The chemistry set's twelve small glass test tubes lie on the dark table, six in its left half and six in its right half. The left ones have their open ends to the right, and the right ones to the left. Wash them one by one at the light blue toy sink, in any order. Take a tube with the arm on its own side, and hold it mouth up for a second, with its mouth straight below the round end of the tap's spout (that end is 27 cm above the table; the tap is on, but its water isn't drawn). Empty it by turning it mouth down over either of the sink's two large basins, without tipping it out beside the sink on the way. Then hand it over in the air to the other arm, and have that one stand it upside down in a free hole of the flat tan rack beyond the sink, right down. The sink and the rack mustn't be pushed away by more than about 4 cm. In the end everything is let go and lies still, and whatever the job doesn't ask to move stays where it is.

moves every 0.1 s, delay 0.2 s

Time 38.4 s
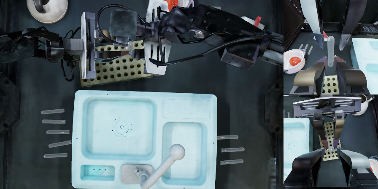C588 R493660281444583503494500400013 L494670282594535502502499400008

R497496498500500501491 L500492503
R497496498500499501491 L500494503
R498497498500500501491 L500494502
R498498498 L500495502
R498498497 L500495502
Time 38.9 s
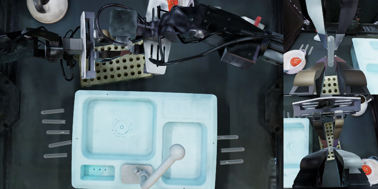C588 R493659282444583504494501400009 L494669282594535502502500400008

R498498498 L500495502
R498498498 L500495502
R498498497 L500495502
R499498497 L500495502
R499498497 L501495501
R498498497 L501496501
R499498497 L501496501500500499518
R499498497 L501496501500500499518
R498498497 L501498500500500500512
R499498497 L500506498
R499498497 L500507496
R498498497 L500508497
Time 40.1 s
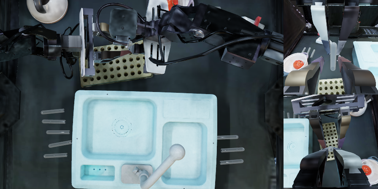C588 R493659282444583504494501400009 L494666284595532504503501400025

R499499497 L500508496
R499498497 L489504496
R499498497 L477500495
R499498497 L468498499494496502500
R499499497 L466500501488490502500
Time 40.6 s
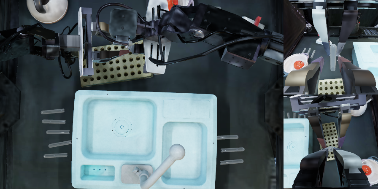C588 R493659282444583504494501400009 L492663284595531504503501400025

R499499497 L470504505476480501500
R499499497 L475508509467472500500
R499499498 L475515509460467499500
R499499498 L474519506456465498500
R499499498 L469526502454465497500
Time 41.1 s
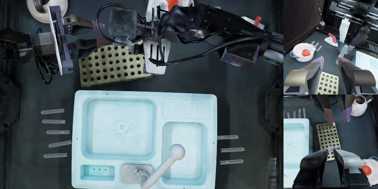C588 R493659282444583504494501400009 L479658289591532525536464414025

R499498498 L466531499454464497500
R499499498 L462538493453464498500
R499499498 L459541488453464498500
R494513507499500492491 L458545478453465499500
R488528515498501484491 L457545471453465499500
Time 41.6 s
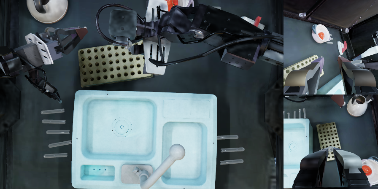C588 R493659281444582504494500400009 L464664290575548546559420488025

R487544524498504476492 L460544455452467500500
R490552529499505473492 L462541444452468500500
R496554527500505477492 L461536433453470502500
R500552523501505483492 L459532428455471504500
R502548515502503493492 L453530431459473509500
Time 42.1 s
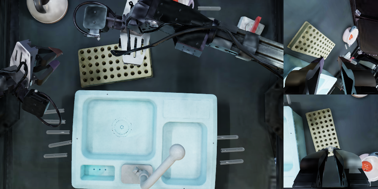C588 R488680290474597502489500401009 L448675272558574534532441574025

R502544509502502500492 L447528435463474513500
R503534506502501502492 L448528449471477516500
R504526505501501502492 L451530459478481518500
R503513504 L471534478488489514500
R504505504 L489537492497496510500
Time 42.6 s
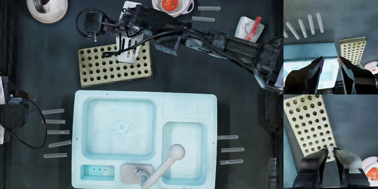C588 R488698292479598504486502401009 L428683245540591505495497600025

R503500503 L499535501501499507500
R503499503 L501531503503500506500
R503498504 L498522503503501505500
R503498504 L496516503504502505500
R503498504 L495513504504501505500
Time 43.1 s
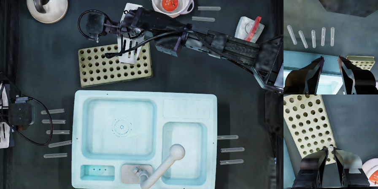C588 R488700292478597505486501401009 L427692242536593501491503600025

R502498503 L495512504504501505500
R502497503 L494512504504502505500
R501497502 L494512503504502505500
R501497503 L495511503504502505500
R501497502 L495511503504502505500
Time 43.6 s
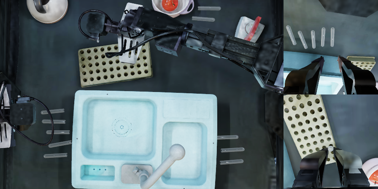C588 R488700293478598504486501401009 L427693242536593501491502600025

R501497502 L495511503503502505500
R501497502 L495511503503502505500
R501497502 L494511503504501505500
R501497502 L495511503504501505500
R501497502 L494511503504502505500
R501497503 L494511503504502505500
R501497502 L494511503503502505500
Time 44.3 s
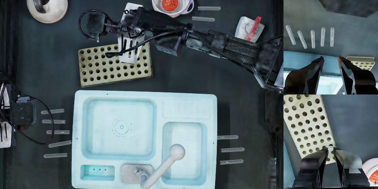C588 R488700293478598504486501401009 L427693242536593501490502599025

R501497502 L495511503503502505500
R501497502 L494511503504502505500
R500497501 L495511503504502505500
R500497501 L494511503504502505500
R500497501 L494511503504502505500
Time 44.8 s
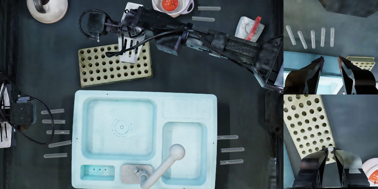C588 R488700293478598505486501401009 L427693242536593501490502599025

R501498501 L494511503503502505500
R500496501 L494511503504502505500
R500497501 L494511503504502505500
R500497501 L494511503504502505500
R500497501 L494511503504502505500
R500497501 L494511503504502505500
R500500501 L500525503503503505500
R500502501 L505539504503503505500
R500503502501500502492 L507542505503502505500
R501506501 L505544505504502506500
R503508501 L503546505504503507500
R503506501 L498536505504503507500
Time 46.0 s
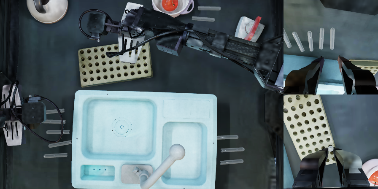C588 R488701293476597505486502401009 L432702243536593501491502600025

R503508500500500501492 L496530505503502506500
R504510500 L496530505504503506500
R504509500500500503492 L495529504503502506500
R504509500500500505492 L493526503503502506500
R503503501501500511492 L492522503503502505500
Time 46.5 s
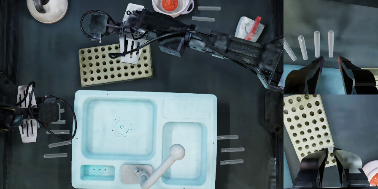C588 R488703293474596506487502401009 L436712243534594503492500600025

R503497501502500515492 L492519503502503505500
R503496500503501517492 L490518503502503505500
R503497500502501518492 L490517503502502505500
R503498499502501516492 L489516502502502505500
R502500501501502514492 L488516503502502506500
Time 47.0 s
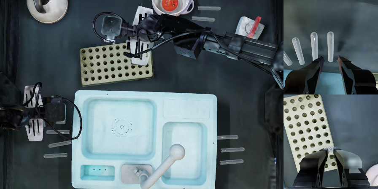C588 R490705293455589508488502401009 L437716244534594503492500600025

R501501501501502508492 L488514503502502505500
R500502500500502504492 L487512503502502505500
L486511502502502505475
L487510502502502505475
R501502499 L487510502502502505489
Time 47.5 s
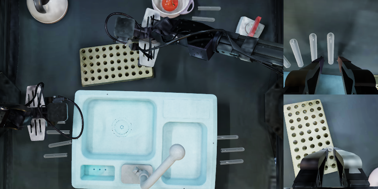C588 R491705293445583510486502401009 L438718244534594503492500600012

L487510502502502505493
L487510502502502505493
L486511502502502505493
L490508501502502504493
L491506501502502503493
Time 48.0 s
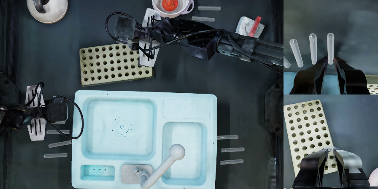C588 R491705293445583510486502401009 L438718244534594503492500600008

R500501499 L493505500501502503493
L492506500501502503492
L492507500502502503492
L492507501502502504492
L491507500502503504492
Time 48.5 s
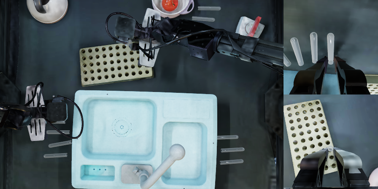C588 R491705293445583510486502401009 L438717244535594503491501600008

L492507500502503504492
L492507500502503504492
L492507500502503504492
L492508500502503504492
L492508500502503504492
L492507500502503503492
L492507500502503503492
L492508500502503504492
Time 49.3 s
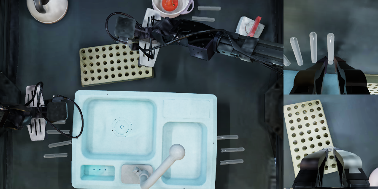C588 R491705293445583510486502401009 L438717244534594503491500600008

L491508500501502504492
L491508500501502504492
L491508500502503504492
L491508500502503504492
L492508500502503504492
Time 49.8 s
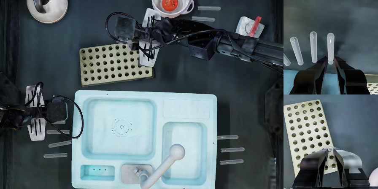C588 R491705293445583510486502401009 L438717244535594503491501600008

L491508500502502504492
L491508500502502504492
L491508501502503504492
L491508500502503504492
L491508500502503504492
L491508500502503504492
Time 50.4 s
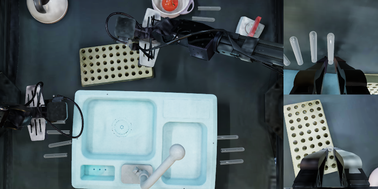C588 R491705293445583510486502401009 L438717244535594503491500600008

L491508500502503504492
L491508500502503504492
L491508500502503504492
L491508500502503504514
L491508500502503504509
L491508500502503504505
L491508500502503504500
L491508500502503504500
L491508500502503504500
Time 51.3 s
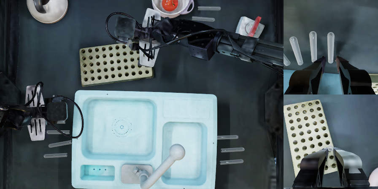C588 R491705293445583510486502401009 L438717244535594503491500600017

L488511501502503506500
L484514501502503507500
L481516502503502508500
L479516503503503509500
L480515502503503508500
L482513502503503507500
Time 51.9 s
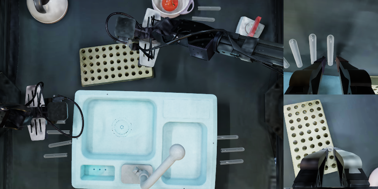C588 R491705293445583510486502401009 L437719244532595503491500600017

L484511502502503506500
L484511501502503506484
L484512502502502506484
L484512502502502506492
L484511502502502506492
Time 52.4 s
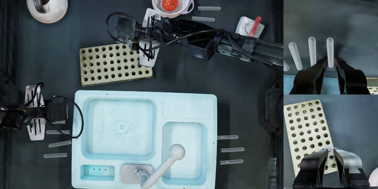C588 R491705293445583510486502401009 L436719244532595503491499600008

L484511501502502506492
L490508501502502504492
L496504500501501502492
L495504500501502503492
L494505500501502503492
L493506501502502503492
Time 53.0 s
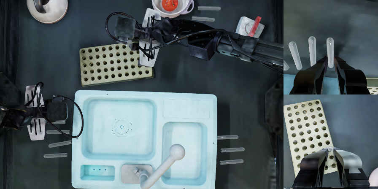C588 R491705293445583510486502401009 L437718244532595503491500600008

L492507501502502503492
L492507501502502504492
L491507501502502504492
L492507500501502504492
L491507500501502504492
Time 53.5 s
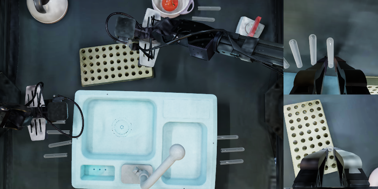C588 R491705293445583510486502401009 L437718244533594503490500600008

L491507501502503503492
L492507501502503503492
L492507501502502504492
L490508501502502504492
L491508501502502504492
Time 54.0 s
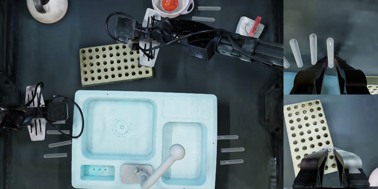C588 R491705293445583510486502401009 L437718244533594503491500600008

L491508501502503504492
L491508501502503504492
L491508501501502504492
L491508500501502504492
L491508501502502504492
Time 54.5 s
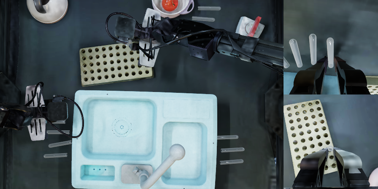C588 R491705293445583510486502401009 L437718244533594503490500600008

L491508501502502504492
L491508501502503504492
L490508501502503504492
L490508501502502504492
L490508501502502504492
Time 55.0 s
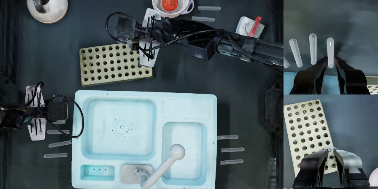C588 R491705293445583510486502401009 L437718244533594503490500600008

L491508500502503504492
L491508500502503504492
R500500500500500500514 L488495500502503504492
R500500500500500500511 L485481500502503504492
R500500501500500500507 L486460499502502504492
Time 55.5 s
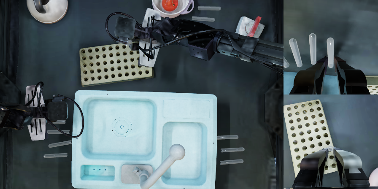C588 R491705293445583510486502401011 L437717244533594503490500600008

R499498502 L489445498502501504492
R498498503 L492439495501503501493
R498497504 L495440493500505499492
R501491503 L514451488498508491492
R502483503 L533462485497511485492
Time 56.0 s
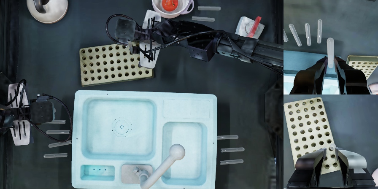C588 R491706292445583509487502401019 L436691243536593502491501600008

R504469503 L555469484497512476493
R505457504501501503500 L569472485497511469493
R508440503501501503500 L574470491499508465493
R511429503 L573467496502506464492
R514415499501500503513 L564469501504504465493
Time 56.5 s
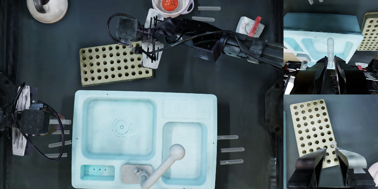C588 R495697290447585507488501401019 L459672237571570489508508599008

R516407496501499503513 L556473504505503466493
R519410490501497503508 L540486501504503469493
R521417486502496502500 L528499499502502473493
R519434488502497502500 L515507493499504477493
R516447490502498502500 L506510489498506478493
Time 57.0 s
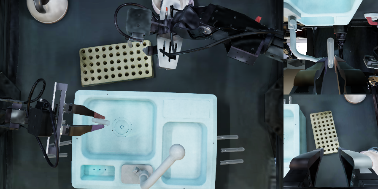C588 R504665285448585504493501400031 L482656238597522488513498599008

R507466495501499503500 L507509484497508481493
R500479499501501503500 L511508481497509483493
R497486503501501503500 L528512478497510488493
R496487503501501504500 L545514477497509490493
R497488503501501504500 L557518475498509493493
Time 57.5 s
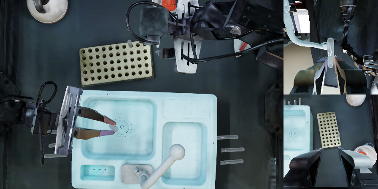C588 R508655281449586504495502400031 L489654233597489479521499598008

R496488503501501504500 L561522475499508495493
R497489503501501503500 L552518477500506498493
R497489503501501503500 L540512479500505500493
R497489503501501503500 L527506482500504502493
R497489503501501503500 L519506482501503503493
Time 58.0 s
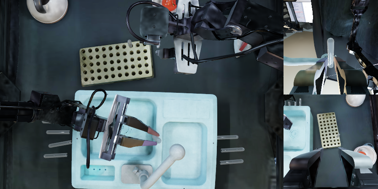C588 R508654281448586504495502400031 L513656227594478473527499596008

R496489503500501503500 L509508486501503503493
R496489503500501503500 L502511488501503503493
R496489503501501503500 L499513489501502503493
R496489504501501503500 L498511490501502502493
R496489504501501504500 L498512490501503503493
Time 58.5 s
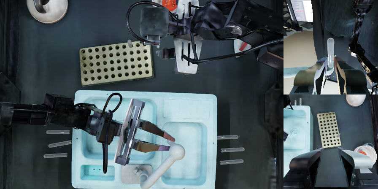C588 R509654281449586504495502400031 L518655225594478473528499596008

R496489504501501504500 L498511490501503502493
R496489503501501503500 L498512490501503503492
R497491503501501503500 L498512490501502503492
R497490503501501503500 L498511490501502502492
R497490503501501503500 L498511490501502502492
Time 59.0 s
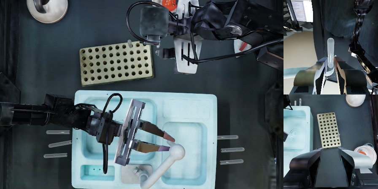C588 R508654281448586504495502400031 L518655225594478473528499596008

R497490503501501503500 L498511490501503502492
R497490503501501503500 L498511489502503502493
R497490503500501503500 L498510490501503502492
R497490503501501503500 L497511490501502502492
R497490503500501503500 L498511491501502502492
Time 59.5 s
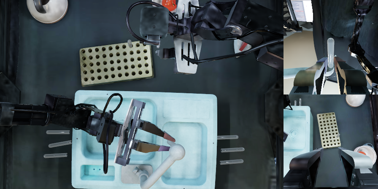C588 R508654281448585504495502400031 L518655225594478473528499596008

R497491503501501503500 L498511491501503503492
R497491503 L498512490502503503492
R498491503 L497511490501502502492
R497491503 L497510490501502502492
R498492503 L497511491501502502492
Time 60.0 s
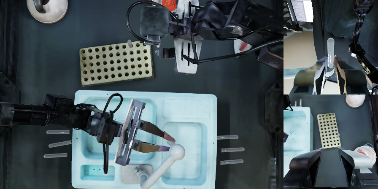C588 R508653281448585504495502400031 L518655225594478473528499596008

R497492503 L497511490502503502492
R498492503 L497511490502503502492
R498492503 L498511491501502503492
R498492503 L498511491501502503492
R497492503 L497511490501502502492
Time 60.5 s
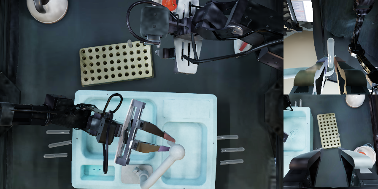C588 R508653281448585504495502400031 L518655225594478473528499596008

R498492503 L497510491501503502492
R498493503 L497511490502503502492
R498493503 L497511490502502502492
R498494503 L497511490501502502492
R498494503 L497511490501503502492
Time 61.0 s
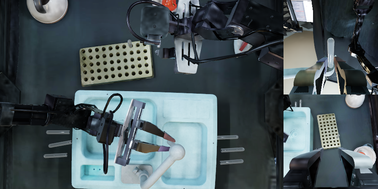C588 R508653281447585504495502400031 L518655225594478473528499596008

R498494503 L498511491501503503492
R498494503 L498512491501502503492
R498494503 L498511490501502503492
R498494503 L497511490501502502493
R498494503 L497510491501503502493
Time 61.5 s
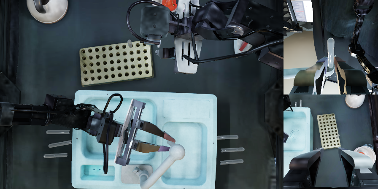C588 R508653281447585504495502400031 L518655225594478473528499596008

R498494503 L497511490501503502493
R498494503 L477510497508500504493
R498494503 L456510502515498505493
R499495502 L442510506526496504493
R499497502 L439513510534495502493
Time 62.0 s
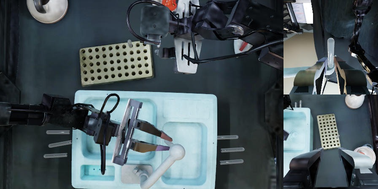C588 R508652281447584505495502400031 L513655226594481473526492596008

R500498502 L450517509545495500493
R500498502 L462519507552496499493
R500498502 L471520504557497497493
R500498501 L475520504559499496493
R500499502 L478522503560501496493
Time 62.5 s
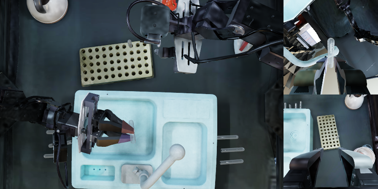C588 R508652281446584505495502400031 L494656231596494474514428568008

R499499501 L479521503560502496493
R500498502 L482522499560504496493
R500498502 L485520495559507496493
R499498502 L489519493558510496493
R500498501 L492518492558512495492
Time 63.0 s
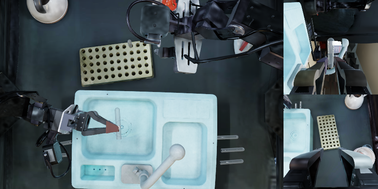C588 R508652281446584505495502400031 L487660232596506473500403477008

R500498502 L495517495558513494492
R500498502 L497513497558514493493
R500498502 L498512500554513493493
R500498502 L499512502551512494493
R500499502 L499512502540509496493
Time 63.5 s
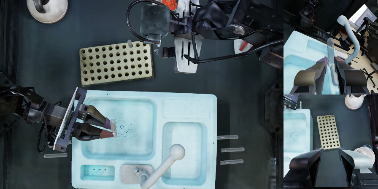C588 R508652281446584505495502400031 L485663232592520467477460411008

R500498501 L499511502530508497493
L499511500517505500493
L499510499507502502493
L499511497502501503493
L499511495501502503493
